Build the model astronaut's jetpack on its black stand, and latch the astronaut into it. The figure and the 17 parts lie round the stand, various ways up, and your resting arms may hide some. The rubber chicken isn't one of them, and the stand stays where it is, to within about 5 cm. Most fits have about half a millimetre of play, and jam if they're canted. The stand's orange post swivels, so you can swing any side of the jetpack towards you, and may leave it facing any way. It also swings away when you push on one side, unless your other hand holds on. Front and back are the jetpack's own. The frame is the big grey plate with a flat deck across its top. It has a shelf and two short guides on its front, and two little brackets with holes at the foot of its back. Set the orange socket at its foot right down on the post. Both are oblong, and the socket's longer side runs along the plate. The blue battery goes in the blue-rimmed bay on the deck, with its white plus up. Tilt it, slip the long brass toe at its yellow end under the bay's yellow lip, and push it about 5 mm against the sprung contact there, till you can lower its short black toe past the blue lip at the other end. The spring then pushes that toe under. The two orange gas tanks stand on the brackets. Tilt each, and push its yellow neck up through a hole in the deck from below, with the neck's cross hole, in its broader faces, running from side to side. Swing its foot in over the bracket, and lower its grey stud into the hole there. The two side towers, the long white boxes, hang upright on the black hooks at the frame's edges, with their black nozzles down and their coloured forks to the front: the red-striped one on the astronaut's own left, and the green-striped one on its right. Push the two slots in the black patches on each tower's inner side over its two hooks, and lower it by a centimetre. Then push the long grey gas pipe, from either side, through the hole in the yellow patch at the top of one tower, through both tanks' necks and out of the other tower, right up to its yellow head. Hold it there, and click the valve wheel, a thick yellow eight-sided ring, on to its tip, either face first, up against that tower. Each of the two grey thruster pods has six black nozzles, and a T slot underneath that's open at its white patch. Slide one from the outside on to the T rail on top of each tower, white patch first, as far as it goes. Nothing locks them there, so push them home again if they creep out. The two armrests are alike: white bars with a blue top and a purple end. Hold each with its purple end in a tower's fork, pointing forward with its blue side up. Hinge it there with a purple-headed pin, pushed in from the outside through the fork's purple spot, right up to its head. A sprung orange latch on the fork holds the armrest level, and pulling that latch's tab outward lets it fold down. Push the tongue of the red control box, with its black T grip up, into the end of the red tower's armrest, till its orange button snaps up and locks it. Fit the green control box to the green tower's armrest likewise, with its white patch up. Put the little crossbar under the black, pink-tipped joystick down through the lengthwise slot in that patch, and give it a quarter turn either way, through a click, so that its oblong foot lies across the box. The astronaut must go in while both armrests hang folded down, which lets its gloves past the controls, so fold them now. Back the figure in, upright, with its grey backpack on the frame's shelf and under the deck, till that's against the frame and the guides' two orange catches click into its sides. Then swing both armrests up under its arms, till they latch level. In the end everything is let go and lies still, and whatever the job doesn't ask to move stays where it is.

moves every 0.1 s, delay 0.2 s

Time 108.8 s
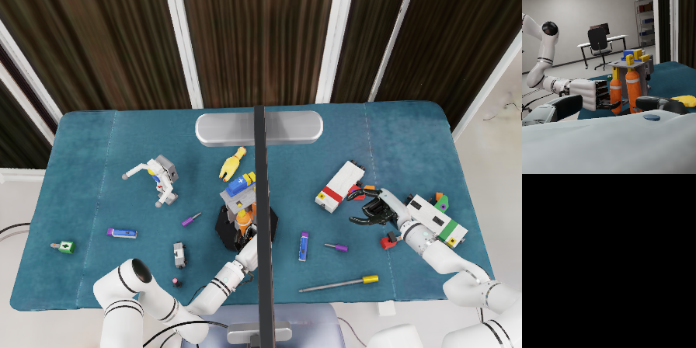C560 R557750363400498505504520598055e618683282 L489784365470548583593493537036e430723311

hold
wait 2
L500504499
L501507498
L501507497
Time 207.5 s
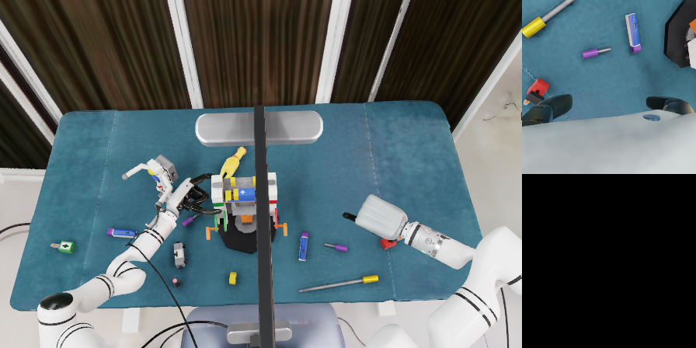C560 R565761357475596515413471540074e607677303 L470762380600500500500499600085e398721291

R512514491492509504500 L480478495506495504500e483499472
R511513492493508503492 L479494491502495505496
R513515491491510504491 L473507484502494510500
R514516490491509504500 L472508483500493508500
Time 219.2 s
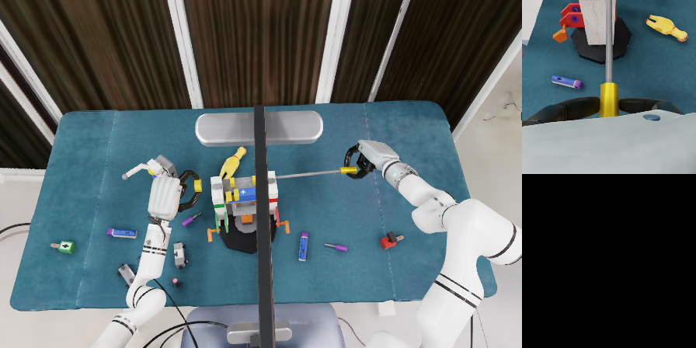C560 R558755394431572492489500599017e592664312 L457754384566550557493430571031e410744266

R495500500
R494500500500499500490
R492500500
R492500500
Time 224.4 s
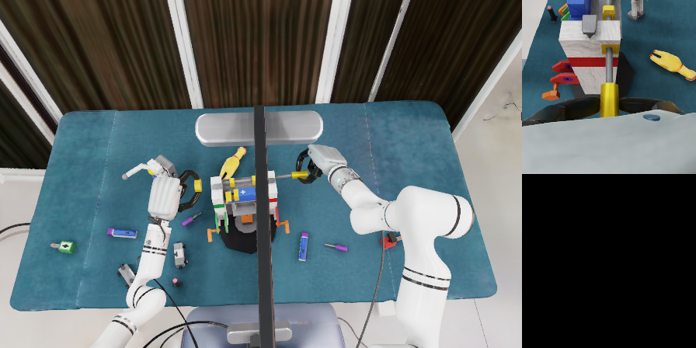C560 R525754391430571492489500599017e571659320 L457754384566550557493430571031e410744266

R492500500
R494500500
R498500500
hold
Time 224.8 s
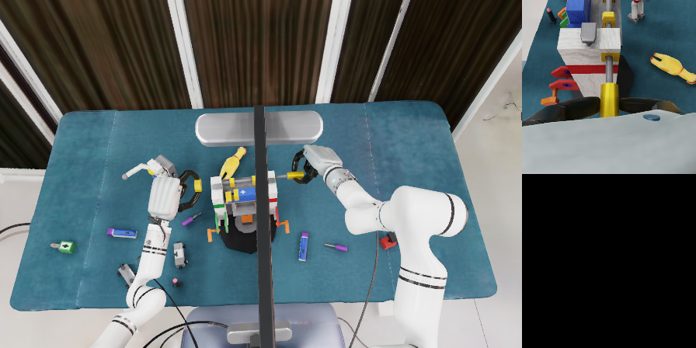C560 R522754390430571492489500599017e568659320 L457754384566550557493430571031e410744266

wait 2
R491500499
R485500499
R486499499
R489499499
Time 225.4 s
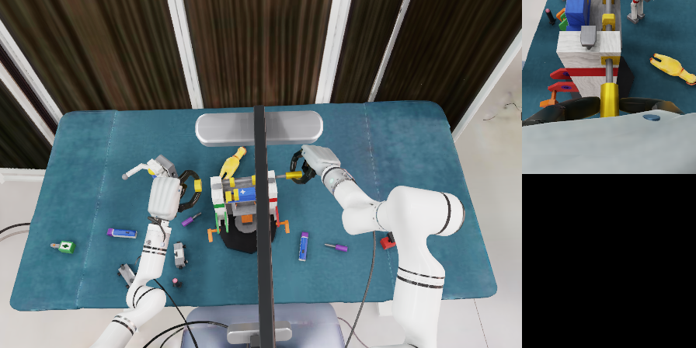C560 R520755390430571492489500599017e567659321 L457754384566550557493430571031e410744266

R489500499
R488500499
R491500499
R494499500
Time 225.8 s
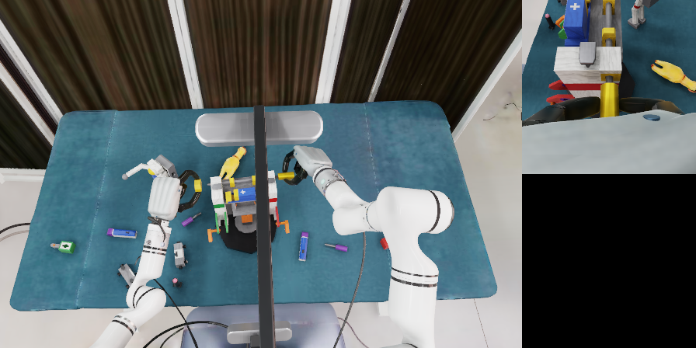C560 R516754390430571492489500599017e563659321 L457754384566550557493430571031e410744266

R494499500
R494499499
R498499500
R500500500
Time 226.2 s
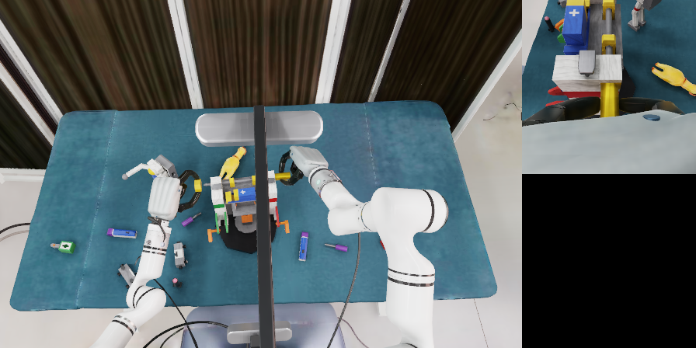C560 R514754390430571492489500599017e561659321 L457754384566550557493430571031e410744266

hold
hold
hold
hold
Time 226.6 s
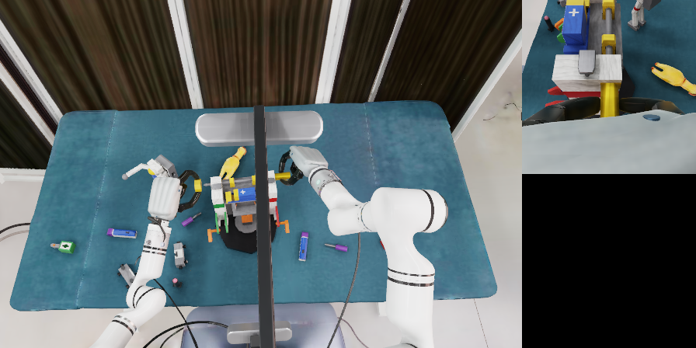C560 R514755390430571492489500599017e561659321 L457754384566550557493430571031e410744266

R499499499 L502499500502498499490
R498499499 L504499499503497498490
R498499500 L507500499502498498490
R498500500 L506501499
R498500500 L506501500e497497506
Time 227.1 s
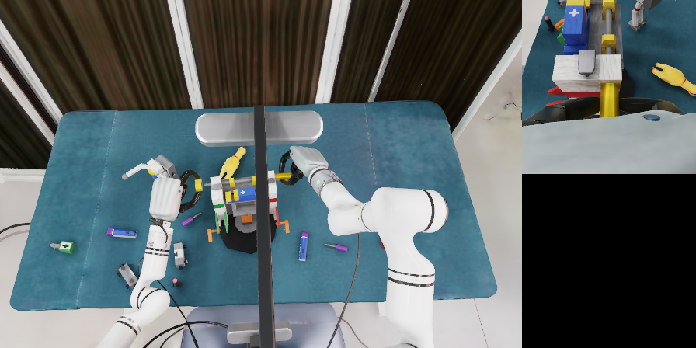C560 R514754389430571492489500599017e561659321 L458754384565548559490428569031e412745266

R498499500 L506500500e495496507
L509499500
L510499500
R498500499 L512499500
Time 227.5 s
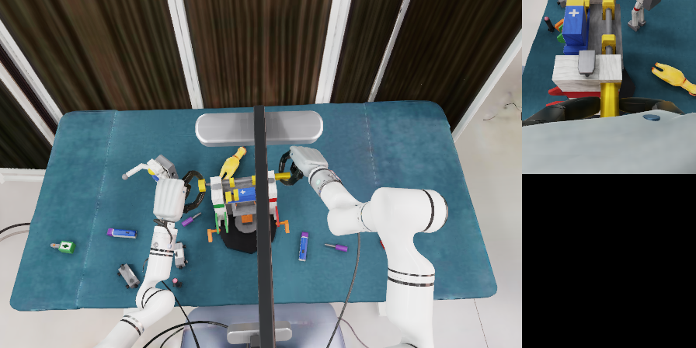C560 R514754390430571492489500599017e561659321 L460754384564548560490428568031e412745268

R497499499 L512498501e501499507
R494499499 L512498500e499498508
R492499498 L513498499
R491499498 L510498498
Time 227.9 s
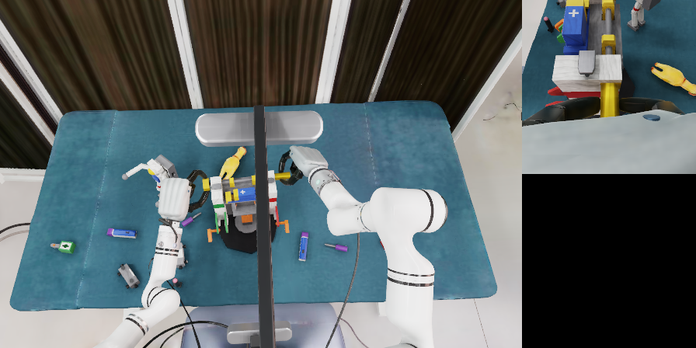C560 R513754390430571493490500599017e561659321 L463754384564548560489428569031e413745269

R492499497 L510497498
R492499497 L508498498e498498504
R494500498 L506498498e495496505
R496500498 L504498498
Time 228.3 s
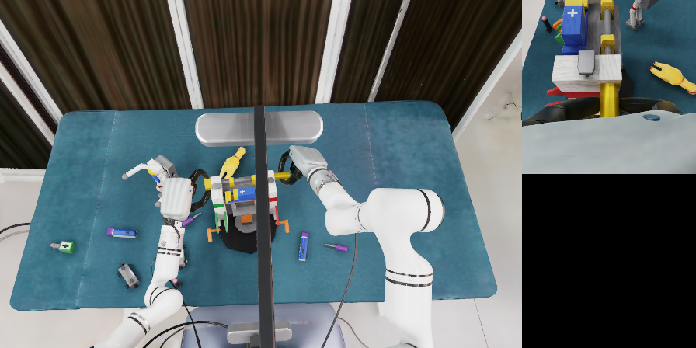C560 R513754390430571494491500600017e559659321 L463754385563548561488428568031e413745270

R498500498 L501498498
R500500499 L499498499
hold
Le495496504
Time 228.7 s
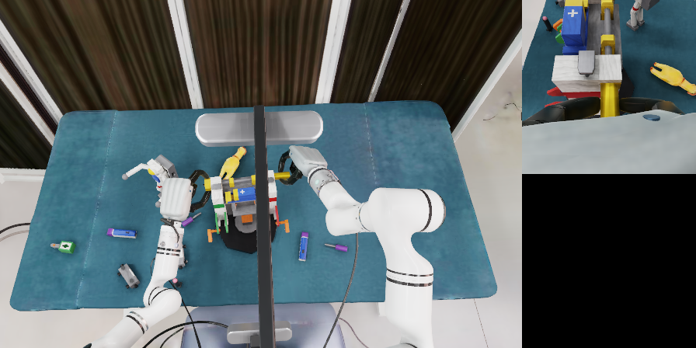C560 R513754390430571493490500599017e560659321 L463754384564547560489428569031e411744271

Le496496504
hold
hold
hold
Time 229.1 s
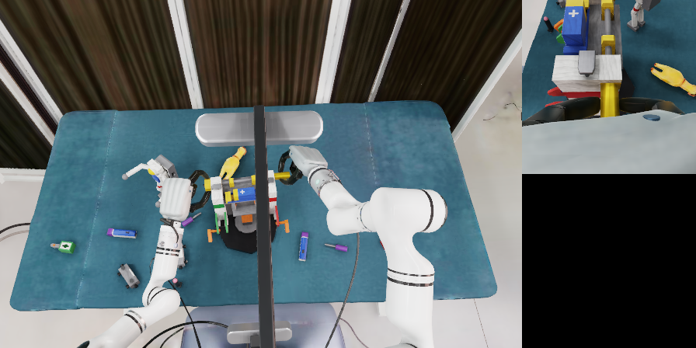C560 R513754390430571493489500599017e561659321 L463754384565548560490428569031e410743272

R500500499499500500534 L500499500500500500533
R500500499499500500534 L500499500500500500533
R500500500500500500521 L500499500500500500523
R503501501500501500506 L500501500500500500506
R503502501
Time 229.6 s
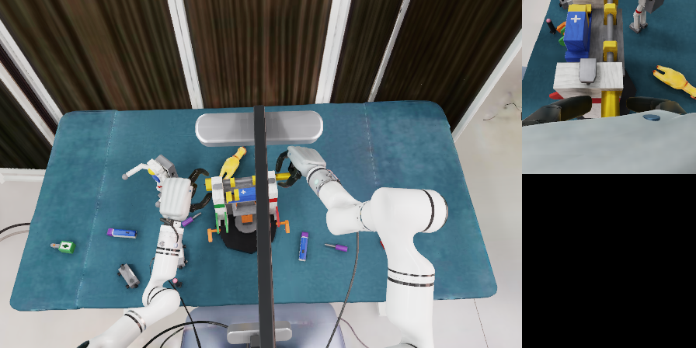C560 R512754389430570491488500599036e561659321 L464754384565547560490428568049e410743272

R503502500
R503501500
R509493501 L494496494
R516484503 L488491488
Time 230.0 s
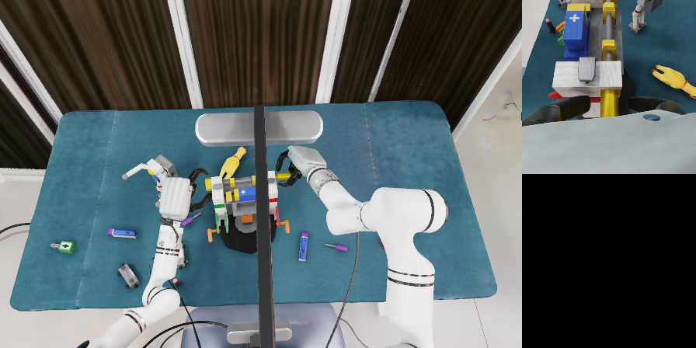C560 R512754389429570492489500599038e561658321 L463754384565547560489428568050e409743272

R519479504 L482489485
R518480502 L481489484
R523482496501500500500 L477491482501500506500
R528483492502501500500 L473493480502500512500
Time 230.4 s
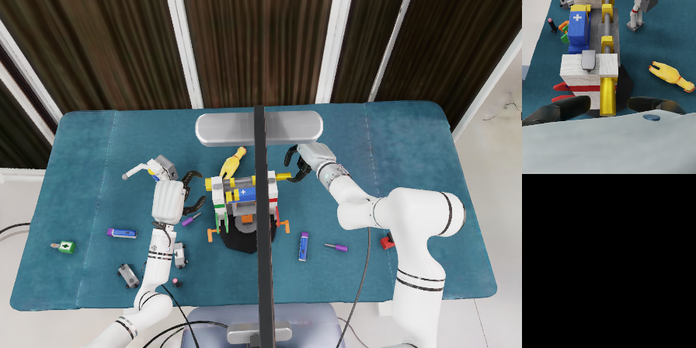C560 R519748390430571492489501599038e567655318 L459750379565547560490428568050e405740267

R525487493 L477496483502500512500
R524493488499502500500 L478502484500500512500
R525499480497501499500 L476508482499500513500
R523502481497501499500 L477508484499500512500
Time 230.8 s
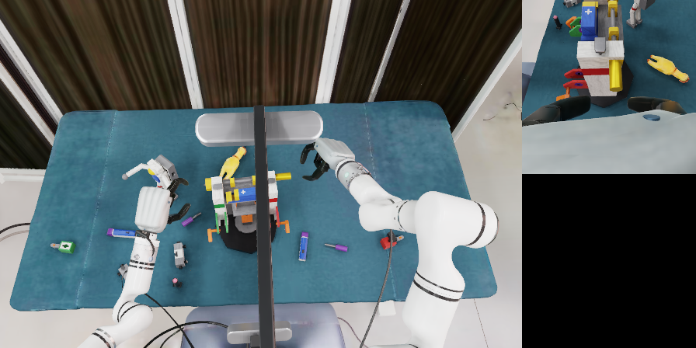C560 R529743388430571494491500600038e575651312 L450747372558554561500426567050e397734260

R522504481497501499500 L478511485498500512505
R523507477496501499500 L478513485498500513505
R521507479495501499500 L479514486497500512500
R521506480496502498500 L480515487497501512505
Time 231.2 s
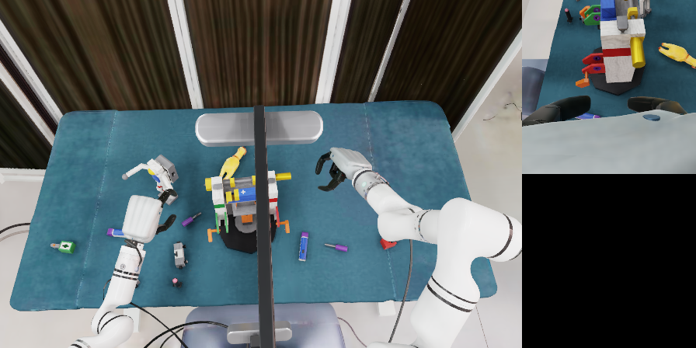C560 R539745380431571491492505600038e582648307 L442751366548565559513428569051e391727254

R522507478496503496500 L479517486496502513505
R521508479496503496500 L480516487496502512500
R522505480497504497500 L480517487496502512505e494485491
R525505478496505496500 L479520486496502513500e494485491
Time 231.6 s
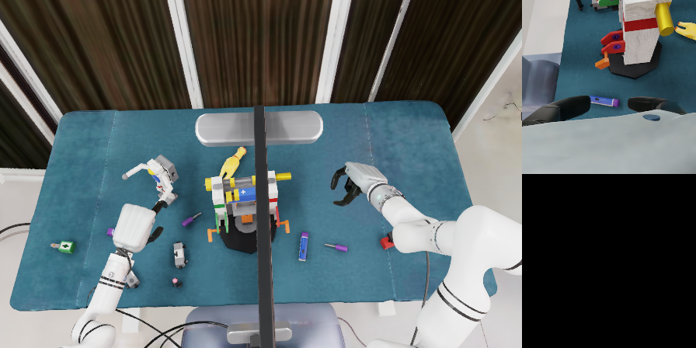C560 R548748371433574489496511599038e586646302 L434756360537575555526435572053e387719250

R524505481496505496500 L478518489496501512500
R511502491 L478519487495503512500
R502500498 L476522485495504514500
L481517489496503511500
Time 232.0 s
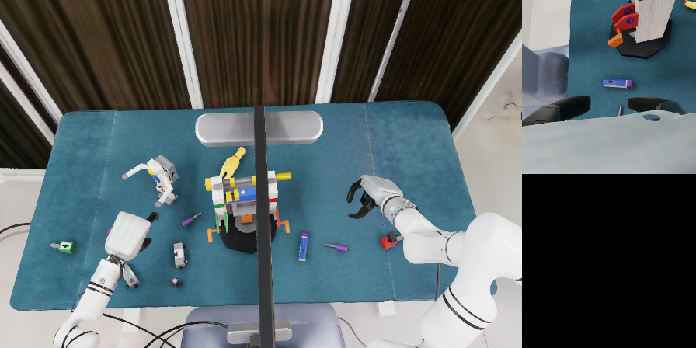C560 R557750364436576489503516599038e587644298 L427763355526583549538445574054e384713248

L483516489496503510505
L480521487495505513505e496487501
L482518489495504511500
L481518490495504510500
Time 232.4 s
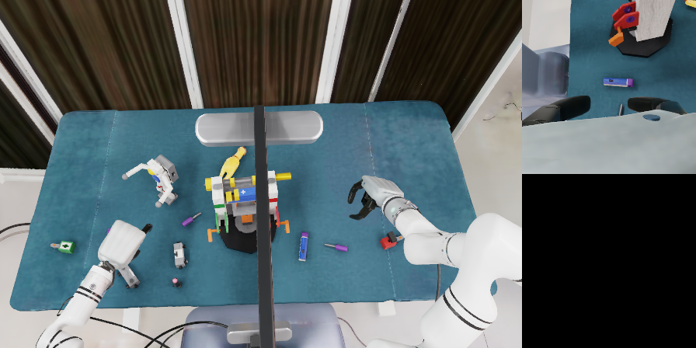C560 R557750364436576489503516599038e587643298 L420771350514590542549457575055e382707249

L479521488494505511500
L481519489495504510500
L483519491495505510500
L481524490494507511500
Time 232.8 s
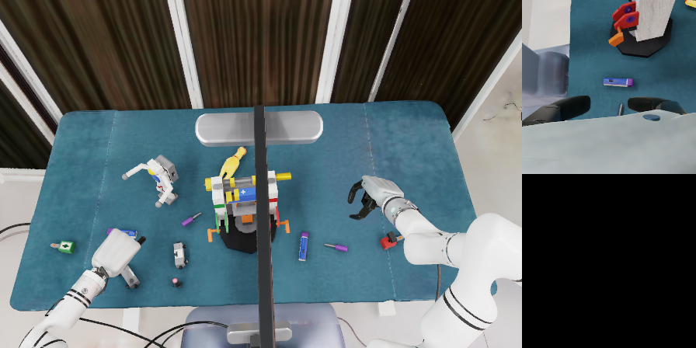C560 R557750364436576489503516599038e587643297 L412779345503594534559471575055e381702251

L482520492495506509500
L486519495496506508500
L489520496496506507500
L489520497496505506500
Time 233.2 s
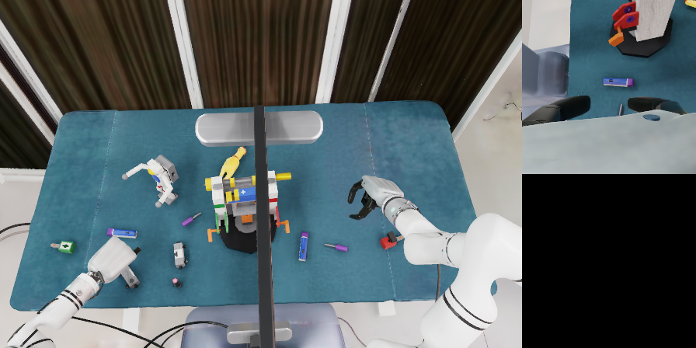C560 R557750364436576489503516599038e587643297 L405787342494596527568485572055e380700255

L492516498497505505500
L496511499498504503500e501507504
L498510499499503502500e502507502
L498509501500502502500
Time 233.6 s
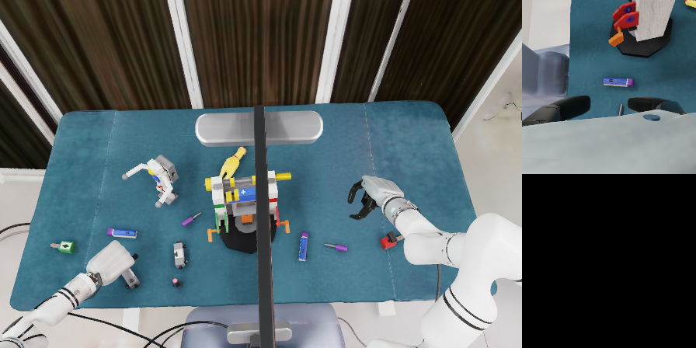C560 R557750364436576489503516599038e587643297 L401794340488597522574494567055e380701260

L499509500499502502500
L500508501499502501500
L500508500498502501500
L500508500499503501500
